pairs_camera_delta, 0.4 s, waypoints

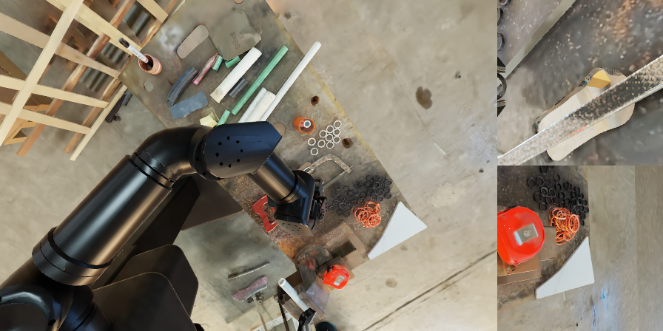R 242 482 686, 67 -62 41, 58 78 22, 107. L 245 74 753, 48 -23 85, -9 -97 -21, 24. Camera 768, 0 27 -96

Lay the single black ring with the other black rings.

L: position x=+101 y=-5 z=+11 rotation rx=+3.5 ry=+4.9 rz=+11.6 grip=-5
